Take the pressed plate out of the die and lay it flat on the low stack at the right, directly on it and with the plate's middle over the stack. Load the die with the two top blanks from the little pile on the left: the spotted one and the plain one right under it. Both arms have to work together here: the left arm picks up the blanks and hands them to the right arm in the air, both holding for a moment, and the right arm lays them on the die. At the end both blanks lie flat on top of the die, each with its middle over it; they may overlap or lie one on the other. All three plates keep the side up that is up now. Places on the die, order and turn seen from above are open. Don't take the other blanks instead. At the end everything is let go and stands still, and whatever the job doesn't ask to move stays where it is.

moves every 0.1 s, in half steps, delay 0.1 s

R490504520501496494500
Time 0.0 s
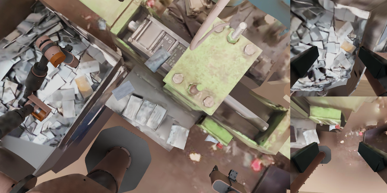C587 R584770182515596523586499448078e563769125 L412782308499600501586502449078e376761259

R484504542505492489500 L497502501
R467508572509484482500 L497502501
R457512591510480476500
R446514605511476471500
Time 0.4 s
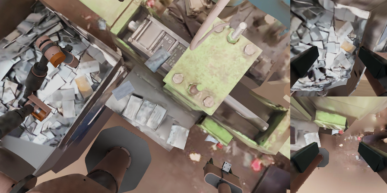C587 R577772195524593529590490458078e559770127 L412781308499600501586502449078e376761259

R442516612512474470500
R433510611514470466500
R427506605514466462500
R422498591516464458495
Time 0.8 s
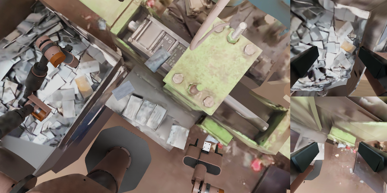C587 R564775218538581544592470476078e554772129 L412781308499600501586502449078e376761259

R421494578518464457495
R424488566516464458500
R422486557516462458500
R423484556516464458494
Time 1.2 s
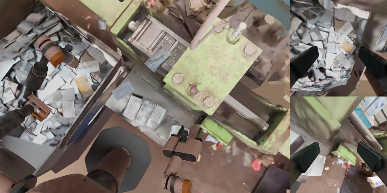C587 R547773233545561565583444495074e554772129 L412781308499600501586502449078e376761259

R421484555516464458494
R423482556518464457495
R424482554518464457500
R422484553516464458495
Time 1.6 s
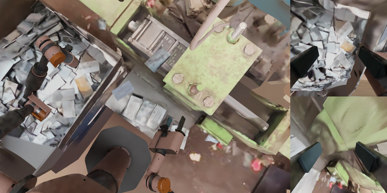C587 R531770244541538583562421506065e555772129 L412781308499600501586502449078e376761259

R424484554516464458500e495502497
R424482558518464457500e485506498
R425484559516466458500
R430482582515474457494
